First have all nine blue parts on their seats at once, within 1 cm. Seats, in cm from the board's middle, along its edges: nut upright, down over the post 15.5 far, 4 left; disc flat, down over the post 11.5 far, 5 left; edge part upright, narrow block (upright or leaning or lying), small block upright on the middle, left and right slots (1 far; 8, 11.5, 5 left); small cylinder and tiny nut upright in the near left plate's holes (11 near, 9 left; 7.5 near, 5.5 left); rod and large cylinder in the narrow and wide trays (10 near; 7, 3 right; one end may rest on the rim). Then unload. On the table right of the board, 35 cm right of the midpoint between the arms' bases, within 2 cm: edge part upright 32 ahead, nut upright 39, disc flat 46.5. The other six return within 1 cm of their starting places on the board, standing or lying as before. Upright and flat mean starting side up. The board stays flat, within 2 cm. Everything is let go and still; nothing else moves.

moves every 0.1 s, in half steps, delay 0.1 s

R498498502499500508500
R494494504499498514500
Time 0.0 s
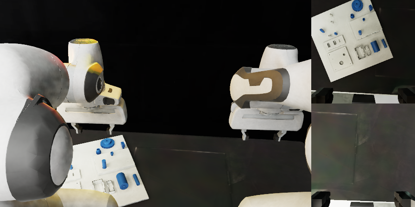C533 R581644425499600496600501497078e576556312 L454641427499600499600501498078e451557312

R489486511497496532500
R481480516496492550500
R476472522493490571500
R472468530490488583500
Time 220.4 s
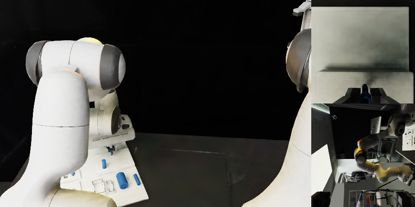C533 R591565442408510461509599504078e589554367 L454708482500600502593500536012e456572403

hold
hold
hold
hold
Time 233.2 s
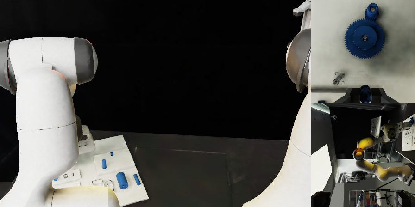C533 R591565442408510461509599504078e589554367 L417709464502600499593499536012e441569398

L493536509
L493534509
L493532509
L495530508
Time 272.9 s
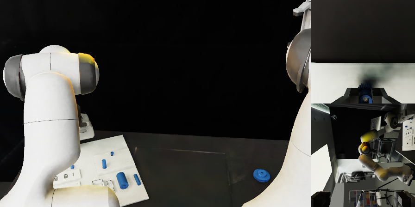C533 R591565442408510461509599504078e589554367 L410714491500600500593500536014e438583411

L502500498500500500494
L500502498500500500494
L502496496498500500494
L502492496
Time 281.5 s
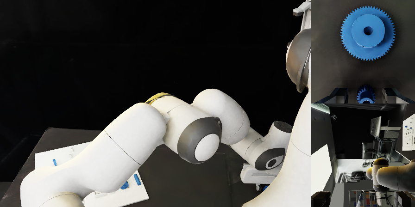C533 R591565442408510461509599504078e589554367 L603717441500600500600500498045e515605390

L502484500
L500500500
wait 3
L500490500
L500480500
L500458500
L500436500
L500412500
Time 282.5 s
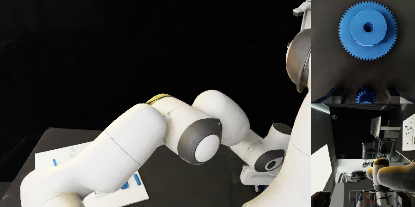C533 R591565442408510461509599504078e589554367 L603718441500600500600500498048e515605390

L496394496
L489402519
L483416539
L470428581
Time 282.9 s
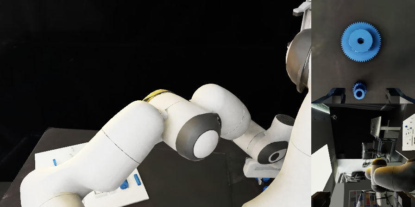C533 R591565442408510461509599504078e589554367 L605709443502600501600499499048e514602390

L461434615
L437428639496504502500
L418424653496506502500
L390420637496506502500
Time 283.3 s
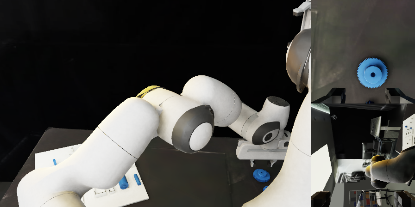C533 R591565442408510461509599504078e589554367 L598701460500600501600500501048e510601395

L371416616496508500500
L348412582496508500500
L331404551494508502500
L315398516494506502500
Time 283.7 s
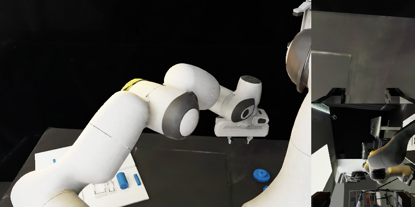C533 R591565442408510461509599504078e589554367 L580693483501600503600499501048e501598402

L305396493494506500500
L297400470494506500500
L292404454494506498500
L289410438494504498500
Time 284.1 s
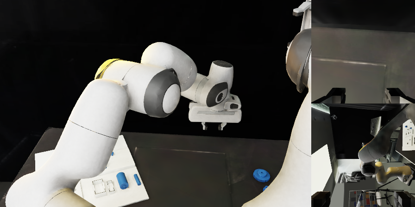C533 R591565442408510461509599504078e589554367 L553683490498600502600502500048e488584401

L290412428496504496500
L295416414496504496500
L302418403496504494500
L323424397496504494500
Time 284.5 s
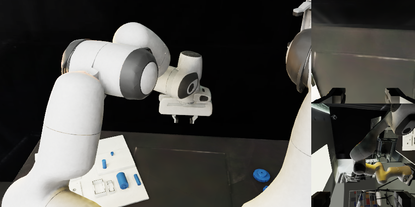C533 R591565442408510461509599504078e589554367 L524673486497600501600503499048e475568392

L345432396497502492500
L380444403497502492500
L409454411497502492500
L444466430497502492500
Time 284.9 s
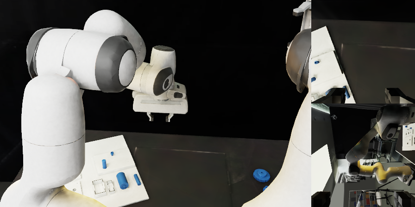C533 R591565442408510461509599504078e589554367 L502666478496600500600504499048e465558381

L470476446497504492500
L487482459499504492500
L491486467497504492500
L492486471497502492500
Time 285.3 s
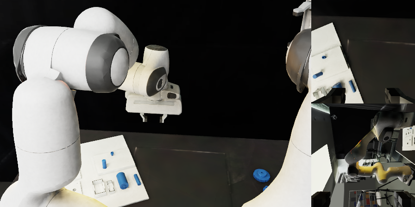C533 R591565442408510461509599504078e589554367 L498664474496600501600504499048e462556375

L492484471497502492500
L492484473499502492500
L492484479
L495488486
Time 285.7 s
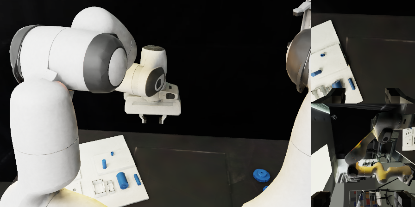C533 R591565442408510461509599504078e589554367 L497663471499600499600501498048e462555374

L500494494
L504500500
L506506504
L504506506
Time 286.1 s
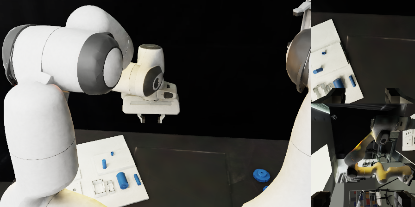C533 R591565442408510461509599504078e589554367 L496661469500600500600500498048e460554370

L503506508
L501506508
L501506508
L503506508
L502506506
L502504506
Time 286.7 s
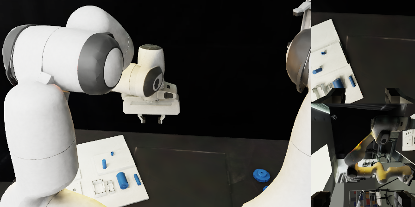C533 R591565442408510461509599504078e589554367 L496662469500600500600500498048e461554371

L502500506
L502498506
L502498504
hold
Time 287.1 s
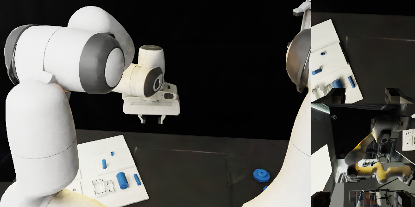C533 R591565442408510461509599504078e589554367 L497662470500600500600500498048e461554371

hold
hold
hold
hold
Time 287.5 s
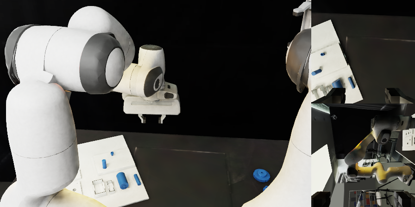C533 R591565442408510461509599504078e589554367 L497662470500600500600500498048e461554372

hold
hold
hold
hold
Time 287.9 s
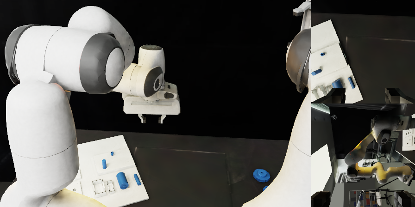C533 R591565442408510461509599504078e589554367 L497662470500600500600500498048e461554372

hold
hold
hold
hold
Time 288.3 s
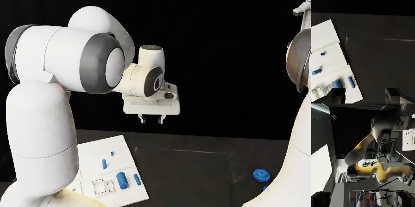C533 R591565442408510461509599504078e589554367 L497662470500600500600500498048e461554372

done
